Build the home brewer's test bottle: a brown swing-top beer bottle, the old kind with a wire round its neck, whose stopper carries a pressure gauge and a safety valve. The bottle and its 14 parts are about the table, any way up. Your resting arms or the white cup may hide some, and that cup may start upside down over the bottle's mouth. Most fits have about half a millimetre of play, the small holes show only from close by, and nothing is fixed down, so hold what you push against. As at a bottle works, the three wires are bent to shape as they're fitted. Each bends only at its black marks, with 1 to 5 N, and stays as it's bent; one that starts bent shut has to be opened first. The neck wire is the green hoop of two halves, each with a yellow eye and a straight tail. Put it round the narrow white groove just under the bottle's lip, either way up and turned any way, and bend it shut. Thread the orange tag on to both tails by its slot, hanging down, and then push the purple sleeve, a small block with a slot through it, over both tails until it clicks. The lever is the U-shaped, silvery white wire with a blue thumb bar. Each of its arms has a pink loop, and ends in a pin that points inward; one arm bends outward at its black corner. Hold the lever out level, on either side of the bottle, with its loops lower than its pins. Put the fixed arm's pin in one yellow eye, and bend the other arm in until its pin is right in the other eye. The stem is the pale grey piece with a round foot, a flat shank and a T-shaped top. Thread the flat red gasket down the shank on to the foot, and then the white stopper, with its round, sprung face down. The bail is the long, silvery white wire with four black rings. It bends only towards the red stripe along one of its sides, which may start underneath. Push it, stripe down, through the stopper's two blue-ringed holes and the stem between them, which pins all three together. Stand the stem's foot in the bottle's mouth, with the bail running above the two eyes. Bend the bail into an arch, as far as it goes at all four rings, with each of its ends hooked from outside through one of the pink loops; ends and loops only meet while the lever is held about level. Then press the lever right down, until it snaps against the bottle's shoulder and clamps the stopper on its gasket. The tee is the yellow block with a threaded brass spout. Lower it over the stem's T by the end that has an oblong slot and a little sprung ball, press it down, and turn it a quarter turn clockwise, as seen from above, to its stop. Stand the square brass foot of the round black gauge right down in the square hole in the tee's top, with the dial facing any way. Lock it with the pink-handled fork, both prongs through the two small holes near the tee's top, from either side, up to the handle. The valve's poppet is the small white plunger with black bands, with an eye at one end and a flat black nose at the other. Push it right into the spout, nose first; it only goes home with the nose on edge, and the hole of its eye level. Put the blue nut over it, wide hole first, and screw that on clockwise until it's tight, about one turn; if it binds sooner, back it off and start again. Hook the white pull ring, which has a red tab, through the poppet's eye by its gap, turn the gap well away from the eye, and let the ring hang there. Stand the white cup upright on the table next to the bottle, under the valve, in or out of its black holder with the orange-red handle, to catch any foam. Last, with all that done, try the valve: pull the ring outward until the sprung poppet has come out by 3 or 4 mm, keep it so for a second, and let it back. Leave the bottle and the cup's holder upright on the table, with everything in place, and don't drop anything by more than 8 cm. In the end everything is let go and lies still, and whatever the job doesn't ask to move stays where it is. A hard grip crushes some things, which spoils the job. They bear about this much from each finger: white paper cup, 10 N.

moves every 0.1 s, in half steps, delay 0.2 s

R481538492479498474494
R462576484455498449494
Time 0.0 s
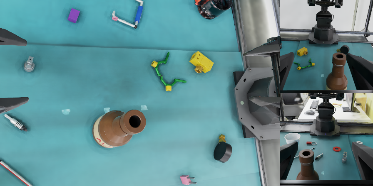C565 R589602289400498490490497600068 L504603281599496511511498401068

R456596477445502434492
R460596476443506431495
R472596477445514432492
R478594478445518432494
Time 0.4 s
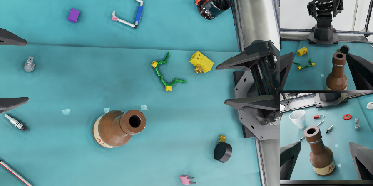C565 R583617287404526490497525597060 L504603281599496511511498401068

R490592483447528432492
R495592487451536432494
R504588502463544436492
R509584511471550436494
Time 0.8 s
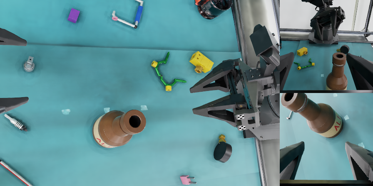C565 R581637284423563488529551581050 L504603281599496511511498401068

R514578522482556440492
R519574530488560440494
R522564539498566447492
R525560545505570450494
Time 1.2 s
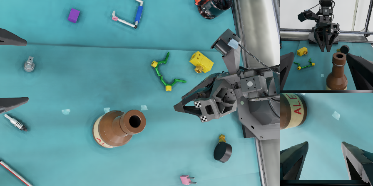C565 R584655287452588496574543551040 L504603281599496511511498401068

R525550551515572455492
R526542555522574460494
R514520536516544478500
R502502514509516491500
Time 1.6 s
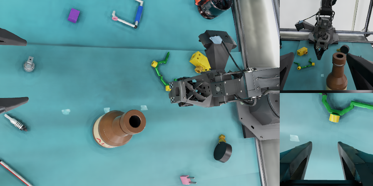C565 R590667296485598514599514509030 L504603281599496511511498401068

R496492502
R494490499
R494490499
R494490499
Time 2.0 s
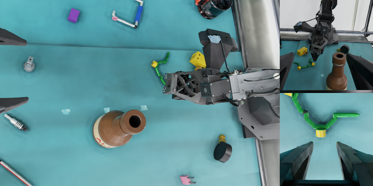C565 R592670299495598520600506496029 L504603281599496511511498401068

R496492498
R496492498
R496494498
R498494498
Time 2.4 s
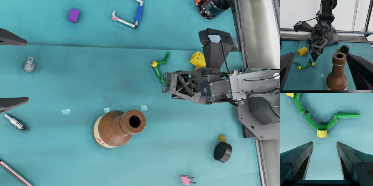C565 R591670299495598521600506495029 L504603281599496511511498401068

R498496500
hold
hold
hold
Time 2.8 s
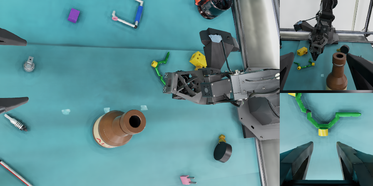C565 R591669299494598521600507496029 L504603281599496511511498401068

R498504500
R496506500
R494510499
R494516499
R496526502
R498530504
R502524504
R505524507
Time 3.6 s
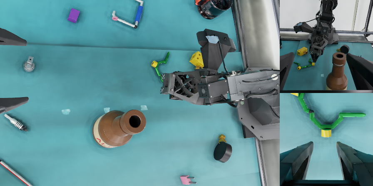C565 R590671299493598521600508496029 L504603281599496511511498401068

R507526509
R509530509
R511526509
R513526509501502494500
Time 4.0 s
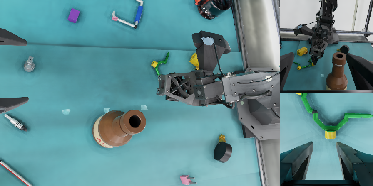C565 R588673299492598521600509497029 L504603281599496511511498401068

R511526511501504494500
R511526511
R511522511
R513516509
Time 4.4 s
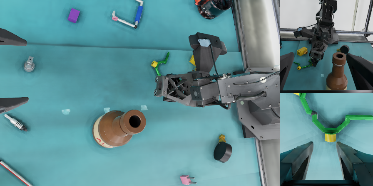C565 R588676299492598521600509497029 L504603281599496511511498401068

R513514509
R513512509
R515514510
R513514509
R509510507
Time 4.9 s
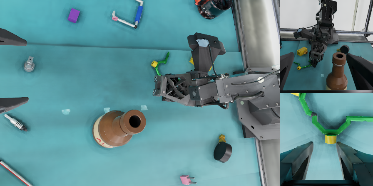C565 R588676299493598521600508497029 L504603281599496511511498401068

R506504505
R504504502
R504504502
R504504502
R504504502
R504504502
R504504502
R504504502
R504504502
R504504502
R504504502
R504504502500500500471
R504504502500500500471
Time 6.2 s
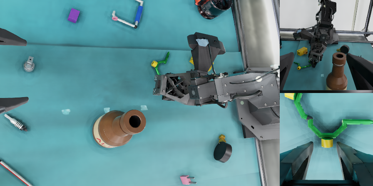C565 R589677300494598521600507496029 L504603281599496511511498401068

R504502502500500498485
R502502500500500498488
R504504500500500498488
R502502500500500500488
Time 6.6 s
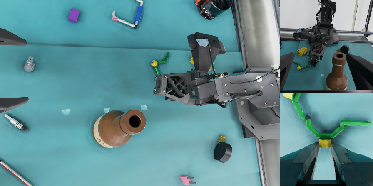C565 R589677300494598521600507496013 L504603281599496511511498401068

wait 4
R504472500 L528454497486500484495
R508444501 L559406492471500469495
R532416499 L587378497458490459491
R549398495 L600378509450480458494
R549402491500490504490 L604422521445462470491
R542414486500484502490 L604462527444450482494
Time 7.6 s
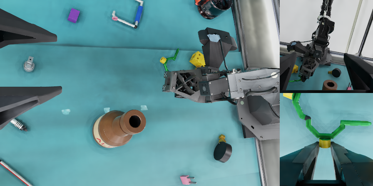C565 R594669301495598521600506495013 L515590281597483517513478403060

R517420474498464500490 L589526512449440505491
R498420464496450498490 L573570496453434521494
R463414452496432500490 L541606470462436538491
R442408441496418502490 L515622451471442547494
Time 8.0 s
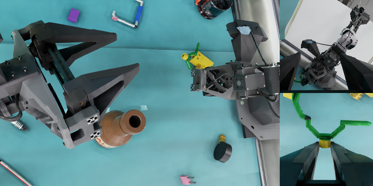C565 R601655299494598520600504508013 L532588286585489552540449424049

R423410431496406502490 L487628430478450556491
R413414426498400502490 L471630416481456562494
R408416420499394506490 L458616405485462563491
R409414414499390508490 L454606401487468563494
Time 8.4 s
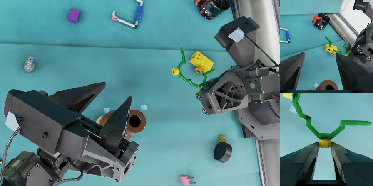C565 R592642291489598514582502557013 L535613277558524578579459454039

R415422414501394510490 L465580410490476553492
R422432417501400512490 L479560419494484542494
R439454427501418512490 L510530441495490526500
R453470437501434512490 L535510455497496514500
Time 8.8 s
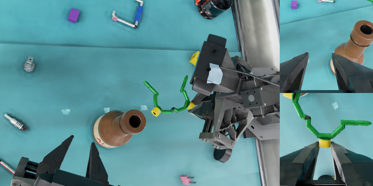C565 R577631278482598504529501596013 L528633262528546584596491473028

R469500454499456510490 L576494466
R478524465497472510490 L603486473
R486560478497486508490 L578480488497498494500
R496592481497492506490 L538476500499498494500
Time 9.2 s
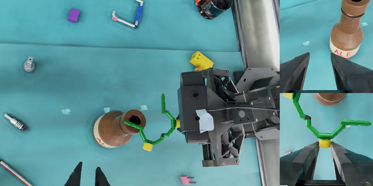C565 R570630271479598499493500600013 L536639252520550584597503475027

R498562486497494506490 L514472502499500494500
R499524488 L506472499499502494500
R497496488 L504472498499502494500
R497490488 L504472498499502494500
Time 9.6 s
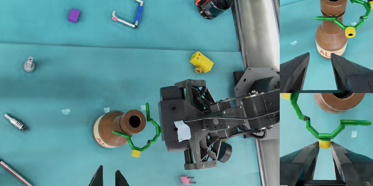C565 R569644270477597498490500599013 L542639252519550584597503477027

R497488488 L504474500499502494500
R497488488 L502478498499502494500
R497490488 L500482498
R497490490 L500490500
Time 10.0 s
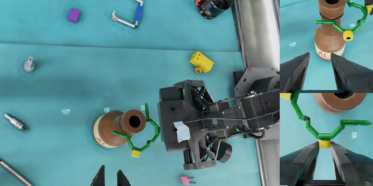C565 R569644270477597497489500599013 L543638252520550585597502476027

R496490496
R496490498
R498490498
R496490500
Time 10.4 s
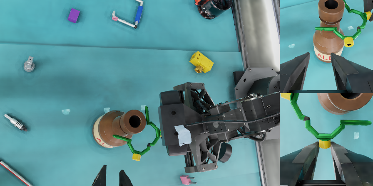C565 R569644269477597497488500599013 L543636252521550584597500476027

R498492498
R498496498
hold
hold
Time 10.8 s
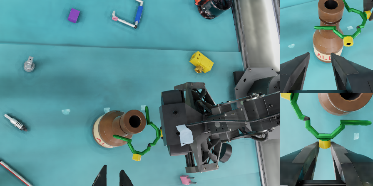C565 R569643268476597496488501599013 L543636252521550584597500476027

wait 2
R500500504500502498490
R497500506
R495500508500504496490
R493502513503504494490
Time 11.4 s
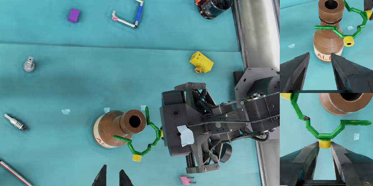C565 R569643268476597496487501599013 L543636252521550584597500476027

R490506515503504492490
R488510517503504490490
R490512517501504490490
R490512517501504492490
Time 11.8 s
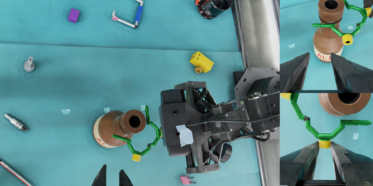C565 R568641268477597497488500599013 L543636252521550584597500476027

R492510515501504492490
R495510513501504494490
R497512512503504494490
R497512512
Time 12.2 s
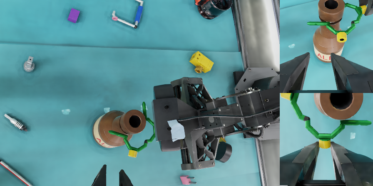C565 R566641270480598497489500599013 L543636252521550584597500476027

R497512510
R495512510
R495512510
R497510510
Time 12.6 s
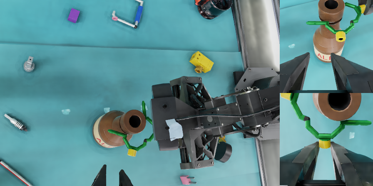C565 R566641270481598498489500599013 L543636252521550584597500476027

R497506508
R497506508
R497506508
R499504506
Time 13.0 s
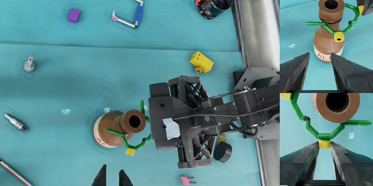C565 R566642271481598498490500599013 L543636252521550584597500476027

R500504502
hold
hold
hold
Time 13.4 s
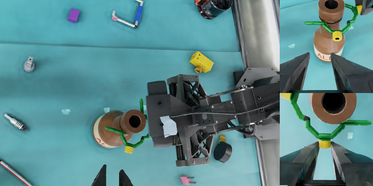C565 R565642271482598499490500600013 L543636252521550584597500476027

hold
R500502500498498502490
R500504500
hold
R504504498
R504502498
R504502498
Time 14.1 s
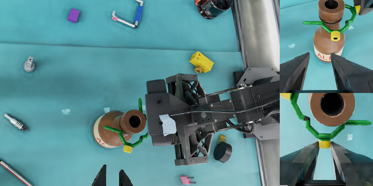C565 R565642272481598498490500600013 L543636252521550584597500476027

hold
hold
hold
hold
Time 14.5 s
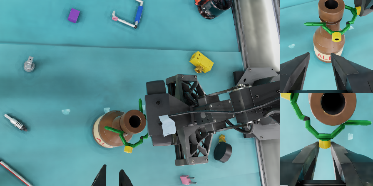C565 R565643272482598498490500600013 L543636252521550584597500476027

hold
hold
R500496498500498502490
R500496498
R500496498
R500496498
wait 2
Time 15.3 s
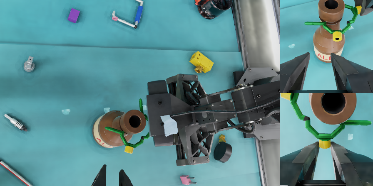C565 R565643272481598498490500599013 L543636252521550584597500476027

hold
hold
R498500500
R498500502
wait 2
R496500502
R496500504
R496500502
R496500502
R496500502
R494500503
R494500503
R494502503
R496502504
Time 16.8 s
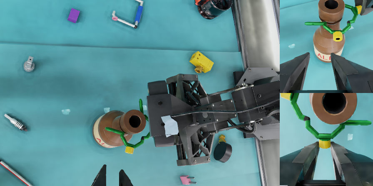C565 R565642271481598497489500599013 L543636252521550584597500476027

R496504504
R496504504
R494504503
R496504504
R496504504
R498504502
R498504502
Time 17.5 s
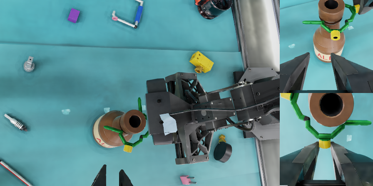C565 R565642272481598497489500599013 L543636252521550584597500476027

R496502502
R496502502
R498502502
R498502502
hold
R498502502
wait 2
R498500502
hold
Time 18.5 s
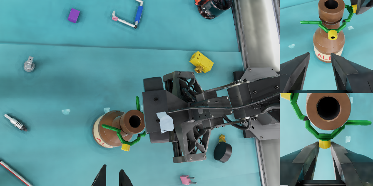C565 R564643273481598497489500599013 L543636252521550584597500476027

hold
R498500500
hold
R498500500
hold
R498500500
R496500500
hold
R498500502
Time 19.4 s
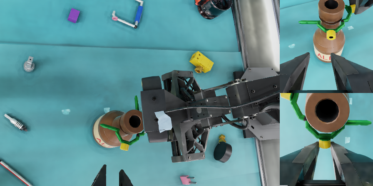C565 R563643273481598497489500599013 L543636252521550584597500476027

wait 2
R498500502
hold
R498500500
R496502502
R496500500
hold
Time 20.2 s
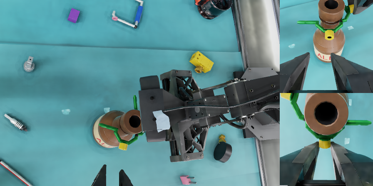C565 R562643273481598498489500599013 L543636252521550584597500476027

R498500500
hold
hold
R498500500
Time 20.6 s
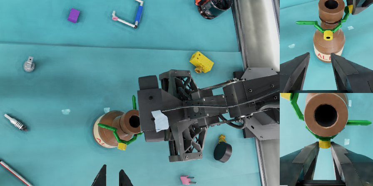C565 R562643273481598498489500599013 L543636252521550584597500476027

hold
R496500500
R498498500
hold
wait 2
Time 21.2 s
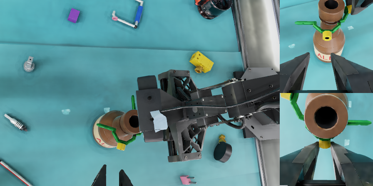C565 R562643273481598498489500599013 L543636252521550584597500476027

L506500503
L508500505
L512500505
L515498506500498498500
L519502512
L516508516
L518518524
L515524528
L512524523
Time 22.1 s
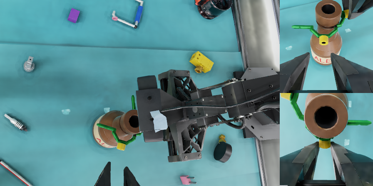C565 R562643273481598498489500599013 L545635254522550584597498476027

L508526523
L508526523
L508524523
L506524521
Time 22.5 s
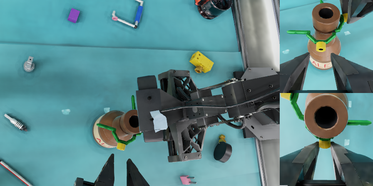C565 R562643273481598498489500599013 L547637257522550584597498476027

L504520517
L504518515
L504520517
L504520519
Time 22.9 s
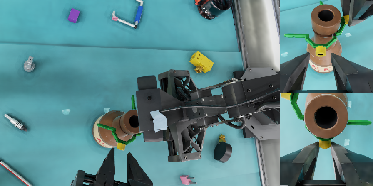C565 R562643273481598498489500599013 L547639260522550584597498476027

L504516515
L503514510
L501512506
L502512504
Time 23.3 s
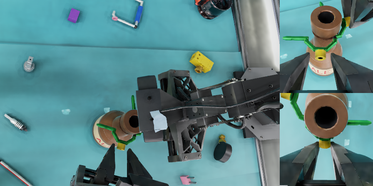C565 R562643273481598498489500599013 L548640261522550584597498476027

L502512504
L502512504
L502512504
L502508504
L500504502
hold
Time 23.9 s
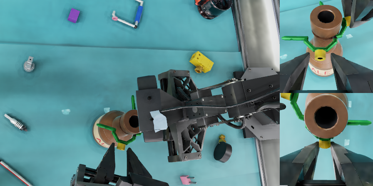C565 R562643273481598498489500599013 L548641262521550584597499476027

hold
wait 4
L500500500500500500474
L500498498500500500474
L500500500500500500487
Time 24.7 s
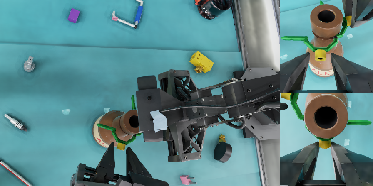C565 R561643273481598498489500599013 L548641262521549584597499476020

L500500498500500500487
L500500500500500500487
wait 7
L500500500500504500490
L500500498500506500490
L498500502500518500490
L496500504498528500490
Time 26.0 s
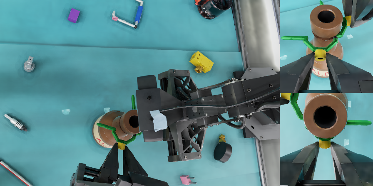C565 R562643273481598498489500599013 L548641262521549585597499476013

L496498504498530500490
L496500504498526500490
L498500504498524500490
L497500506498524500490
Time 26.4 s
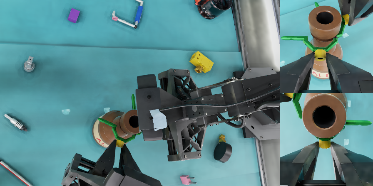C565 R562643273481598498489500599013 L547641263533548581593499463013

L497500508498528500490
L497500508498532500490
L497498510498534500490
L499498510498536500490
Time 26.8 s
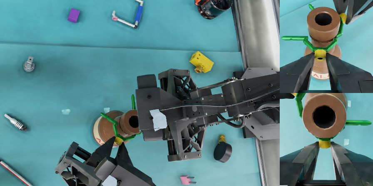C565 R562643273481598498489500599013 L547641265545548575586499449013

L499500512498536502490
L499500512498536502490
L501500512500536500490
L501500512500536500490
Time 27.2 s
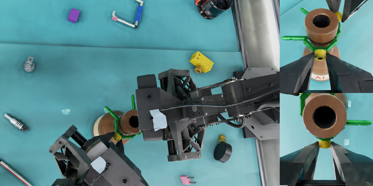C565 R561643273481598497489501599013 L546641266560549563573498432013

L503500512500532500490
L503500512500530500490
L503500510500524500490
L503502508500518500490
